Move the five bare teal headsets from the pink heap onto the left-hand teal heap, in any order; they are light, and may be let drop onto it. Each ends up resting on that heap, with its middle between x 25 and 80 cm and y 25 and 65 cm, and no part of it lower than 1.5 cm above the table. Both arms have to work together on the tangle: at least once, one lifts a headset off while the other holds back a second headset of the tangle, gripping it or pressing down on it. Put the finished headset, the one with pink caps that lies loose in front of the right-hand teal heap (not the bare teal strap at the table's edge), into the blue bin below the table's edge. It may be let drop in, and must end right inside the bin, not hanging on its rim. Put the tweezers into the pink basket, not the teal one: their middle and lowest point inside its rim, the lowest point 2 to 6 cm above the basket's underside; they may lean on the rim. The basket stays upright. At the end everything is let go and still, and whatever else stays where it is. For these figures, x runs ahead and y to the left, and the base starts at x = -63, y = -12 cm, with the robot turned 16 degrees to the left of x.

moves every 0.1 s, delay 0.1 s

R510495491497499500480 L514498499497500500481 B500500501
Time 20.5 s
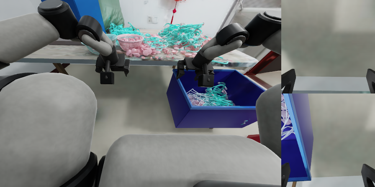C544 R563559339496596528400495502089e626520266 L477556339499594534400500498089e416521266

R522493480493499499480 L529496498494500500481
R533488473490500497491 L549490497492502498491e521491533
R538487470489500496500 L556485497492502499500e529468531
R540484468489499497500 L560477499494501500500
R541483466488499497500 L563477500493501500500
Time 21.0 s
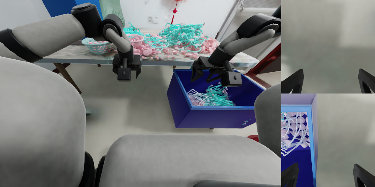C544 R575554327497599513400497499068e623503255 L495555337500598518400500497069e425518277

R534485472490500498500 L562485496491502500500e545467531
R527489478492500498500 L558485496492502501500
R515496487495500498500 L549486496493502500500
R506500495 L539492495494502500500e533483515
R502501498 L520498496497502501500
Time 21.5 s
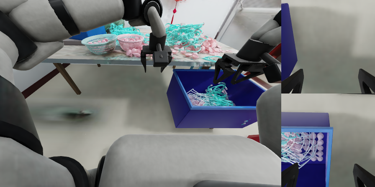C544 R587548317499600501400499499068e617492246 L522548336501600502400501498069e443506291

R502501499 L508498499
R501502499 L502500499
R501502499
L502501500
L502501500
hold
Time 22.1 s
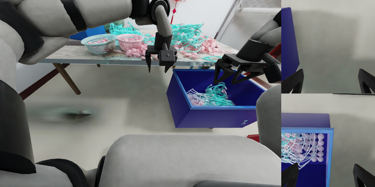C544 R587548317499600501400499499068e617491246 L525548336500600501400500499069e447503292

hold
R500493499e500493499 L500493500e500493500
R500486500e500486499 L500486500e500486500
R501482501e501481500 L500483500e499481501
R501480501e502478500 L500481499e499478502
R501479501e504477500 L500480500e498478503
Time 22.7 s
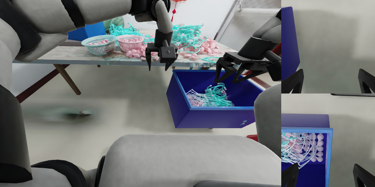C546 R583548312499600500400499500068e611492241 L521547333501600501400501500069e443504290

R501479501e504475500 L500479500e498477503
R500477501e503475500 L499479500e498476503
R499475501e502476499 L500479500e499477502
R499478501e503477499 L500481500e499479502
R500478501e503476500 L500479500e498477502
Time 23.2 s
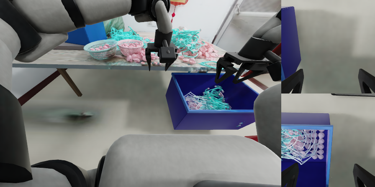C546 R581549313500600499400500500068e609492242 L519547334501600500400501500069e441504290

R499475502e502476500 L500478500e499477502
R499478501e503477499 L500480500e498478503
R501479500e504476500 L499479500e498477503
R499476501e503475500 L499478500e499476502
R500479501e503476500 L500481499e498478503
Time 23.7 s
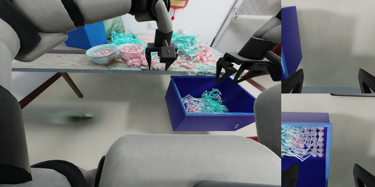C546 R584547316499600500400499500068e612492245 L522547336501600500400501500069e444503293

R501479501e504475500 L500479499e498476503
R498476501e503475500 L500478500e499476503
R498476501e502476500 L500479501e499477502
R499479501e503477499 L499481501e499479502
R500479501e504476500 L499479500e498477503
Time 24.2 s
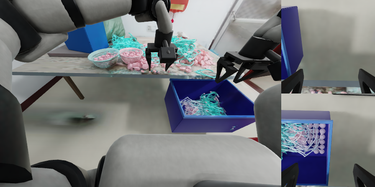C546 R583549315501600500400501500068e611493245 L520548336501600500400501500069e442505292

R498476502e503476500 L500478500e499477502
R499478501e503477499 L500481500e499478503
R500479500e504476500 L499479500e498476503
R499476501e503476500 L500478500e499476502
R500478501e503476500 L500480500e498478503
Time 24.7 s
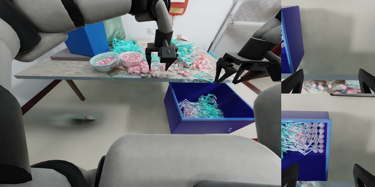C545 R581549315499600500400499498068e610493246 L519548335501600501400501498069e441505291

R501479500e504475500 L499479500e498477503
R499476501e503475500 L499479500e499476503
R498475502e502476500 L500479500e499477502
R499478501e503477500 L500481500e499479503
R500487500e503483500 L500486500e499484503
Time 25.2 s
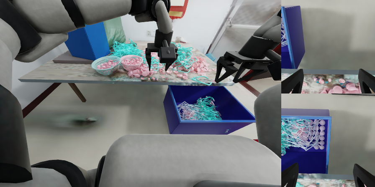C545 R581549314500600500400500501068e608493243 L519548335501600500400501501069e440505294

R499491502e502490500 L500492501e499491502
R498495502e502496500 Le499497502
R499497501e502498500 Le499499502
R499498501e502498500 Le499499502
R498497501
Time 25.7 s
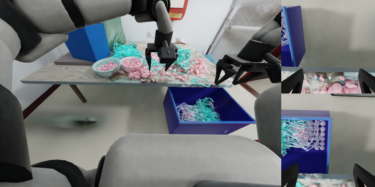C546 R585553313500600499400500500068e613497243 L522552334501600500400501501069e444508291

R499498501
R499498501
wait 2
B505501500
B510501500
B515502500
B518503500
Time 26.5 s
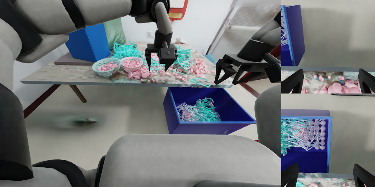C545 R582549316500600499400500500068e610493246 L519548337500600500400500499069e441504293

B519503500
B519504500
B518504500
B518504500
B518504500
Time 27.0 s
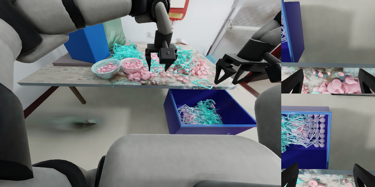C546 R578550318500600500400500500068e606494247 L515549338500600500400500500069e437505295

B518503500
B519503500
B519503500
B519504500
B519504500
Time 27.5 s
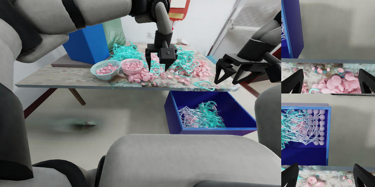C547 R577549315500600500400500499068e606493244 L514548335500600500400500499069e437504291

B518504500
B518504500
B518504500
B518504500
B519504500
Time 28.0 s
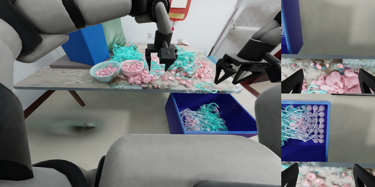C546 R583553313500600500400500501068e610496243 L520551334500600500400500501069e442508292

B519504500
B519503500
B519503500
B518503500
B518504500
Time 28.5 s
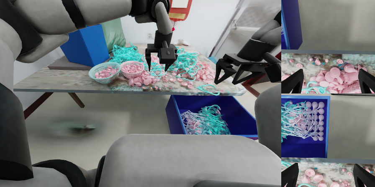C546 R582552315500600500400500501068e609496244 L519551336500600500400500500069e441507293

B518504500
B519504500
B519504500
B519504500
B519504500
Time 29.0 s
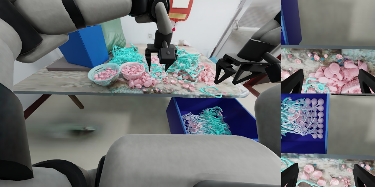C546 R581550314500600500400500501068e609494243 L519549335500600500400500501069e440506292

B518504500
B518504500
B518503500
B518503500
B519503500
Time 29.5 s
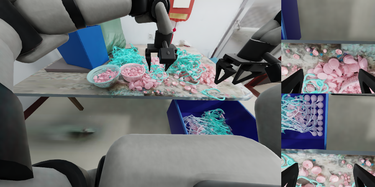C546 R586552312500600500400500500068e614496241 L523551332500600500400500500069e445508289

B519504500
B519504500
B519504500
B518504500
B518504500
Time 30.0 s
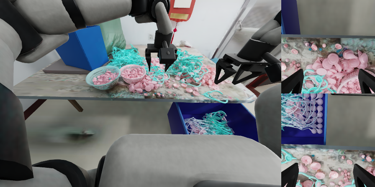C546 R583551313500600500400500502068e610495243 L520550335500600500400500501069e442506293

B518504500
B518504500
B519503500
B519503500
B519503500
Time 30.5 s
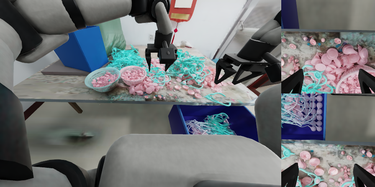C546 R582552314500600500400500500068e610496244 L519551335500600500400500500069e441507292

B519504500
B518504500
B518504500
B518504500
B519504500
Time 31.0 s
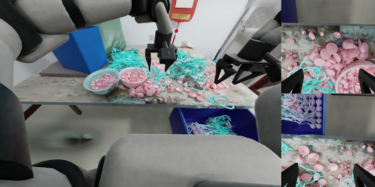C546 R586548314500600500400500501068e614491244 L523547335500600500400500500069e445503293

B519504500
B519504500
B519504500
B518503500
B518503500
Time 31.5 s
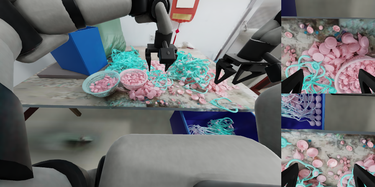C546 R580551315500600500400500501068e608495244 L518550336500600500400500500069e440507293

B518503500
B518504500
B519504500
B519504500
B519504500
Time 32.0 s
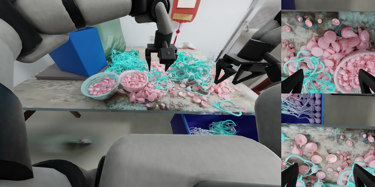C546 R581548313500600500400500499068e610492243 L518547333500600500400500499069e440503289

B519504500
B518504500
B518504500
B518503500
B518503500
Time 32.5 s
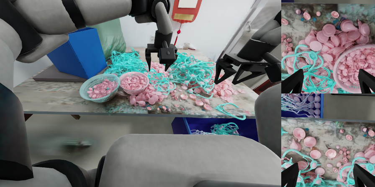C546 R581551315500600500400500501068e609494244 L518550335500600500400500500069e440506292

B519503500
B519504500
B519504500
B519504500
B518504500
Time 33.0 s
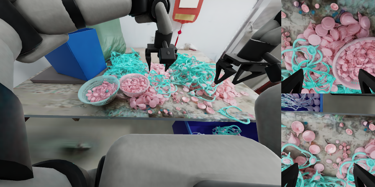C545 R586552315500600500400500501068e613495244 L524551337500600500400500501069e445507294

B518504500
B518504500
B518504500
B519503500
B519503500
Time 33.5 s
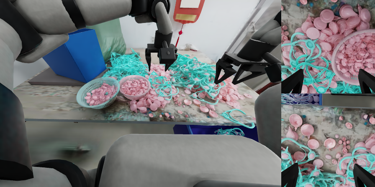C546 R579548315500600500400500501068e606492245 L516547337500600500400500501069e438503294

B519503500
B519504500
B518504500
B518504500
B518504500
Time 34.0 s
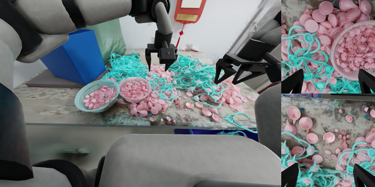C546 R581550312500600500400500502068e608494242 L518549334500600500400500501069e440505292

B519504500
B519504500
B519504500
B519504500
B518503500
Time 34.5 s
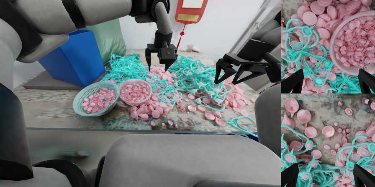C546 R583550313500600500400500501068e611494242 L520549334500600500400500500069e442506291

B518503500
B518503500
B518504500
B519504500
B519504500
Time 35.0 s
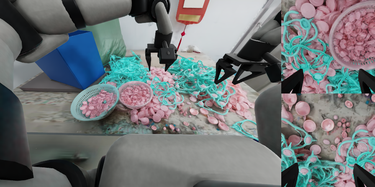C546 R582549316500600500400500501068e610493246 L519548337500600500400500500069e441505294

B519504500
B519504500
B518504500
B518504500
B518503500
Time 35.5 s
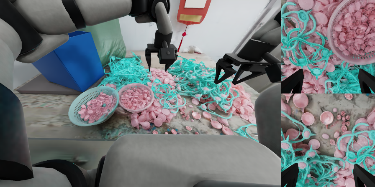C546 R582552315500600500400500501068e609496245 L519551337500600500400500501069e441507294

B518503500
B519503500
B519504500
B519504500
B519504500
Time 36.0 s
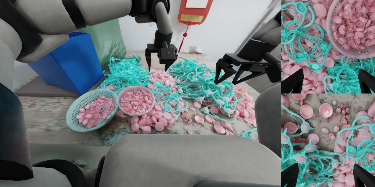C546 R584551310500600500400500499068e613495240 L521550330500600500400500498069e443507286

B518504500
B518504500
B518504500
B519504500
B519504500
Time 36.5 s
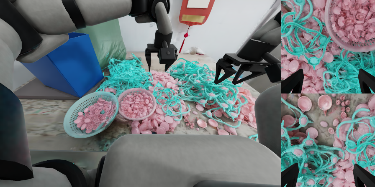C546 R583549314500600500400500500068e611493243 L520548334500600500400500499069e442504290

B514503500
B509502500
hold
hold
hold
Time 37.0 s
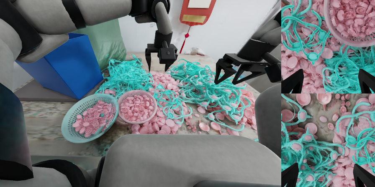C546 R581548320500600500400500500068e609492249 L518547340500600500400500500069e441504297

hold
R511506492502507501460 L510509503501495500463
R522514485504515502460 L521518506503491500463
R533518478507522502474 L536531509506487500478e526491507
R540517475510528501495 L546537511507484500500e536490511
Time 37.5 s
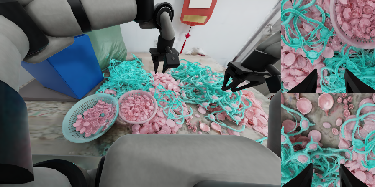C546 R587555315496600501401496516029e607491241 L524554342500600503401501489031e444504299

R545521471509530501500 L544534512508486500500
R542520473509528502500 L539530513507487499500
R545523471508529502500 L525532509504491500500
R547525470508531502500 L515530508503495500500
R545525472507529502500 L507525505e511505505
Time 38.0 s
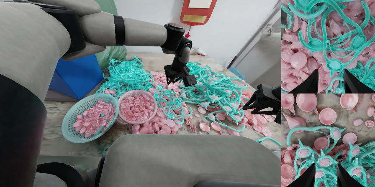C546 R609570300497599517423487562026e596488219 L542572347498599513405503468031e459505305

R541524474507526502500 L501519504e506503503
R529526484505518501500 L500507504
R519528492503512500500 L500500503
R508524502501505500500 L500499503
R502520504 L500499503
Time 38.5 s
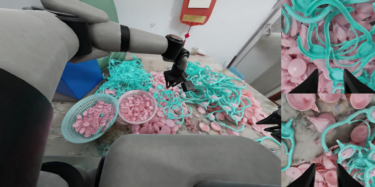C546 R624583292502596526449479583026e592490215 L542578348498599513406502466031e461507307

R500511503 L500499503
R500504499 L500499502
hold
hold
hold
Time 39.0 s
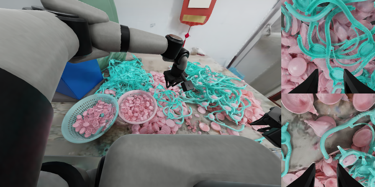C546 R624587293502597526449479583026e595491218 L542578348498599513406503466031e461508307

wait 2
R504514501 L499515503
R507527503 L499531505
R503535505 L498538503499501500500
R500534509500498501500 L500533503
R499524507 L501521503
R498514504 L501513501
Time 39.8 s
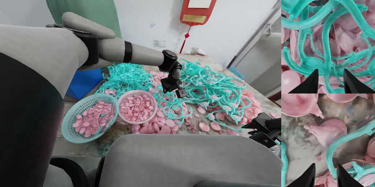C546 R627601295502596526449478583026e601494225 L541593351498599514406503466031e462514309

R499506503 L501505500
R500504501 L501504500
R498502501500500501495 L500502500500500500495
R499501501500500501495 L500500500500500500495
R500500500500500500495 L500498500500500500495
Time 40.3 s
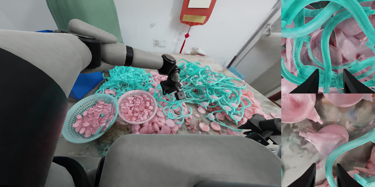C546 R627604296502596526449478583023e603495228 L542597351499599513406503467028e463516310

R499499500500500500495 L500498500500500500495
R498499500500500500495 L500498500500500500495
R499499500500500500495 L500498500500500500495
R500499500500500500495 L500499500500500500495
R499499500500500500495 L500499500500500500495
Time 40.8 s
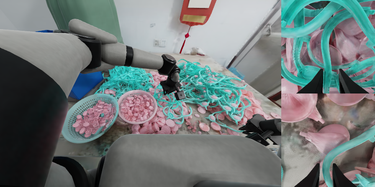C546 R627604296502596526449478583014e603495228 L542597351499599513406503467018e463516310

R499498500500500500495 L500498500500500500495
R500499500500500500495 L500498500500500500495
R500499501500500500495 L500499500500500500495
R500499500500500500495 L500499500500500500507
R500498500500500500495
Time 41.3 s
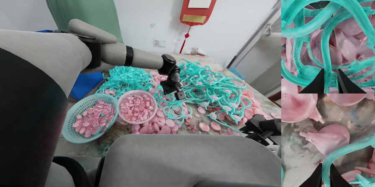C546 R627604296502596526449478583009e603495228 L542597351499599513406503467016e463516310

R500498500500500500495
R500499500500500500507
hold
hold
hold
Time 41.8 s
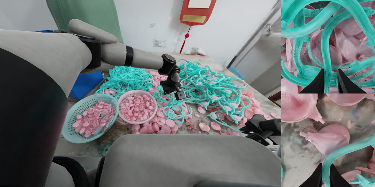C546 R627604296502596526449478583009e603495228 L542597351499599513406503467016e463516310

R500496501499500502490 L499498501500500501490
R500493501497500503490 L498497502
R497493496493501507491 L497496504500501503490
R494496490490501511491 L495495505500500504490
R492499485488501512491 L497494507500500504490
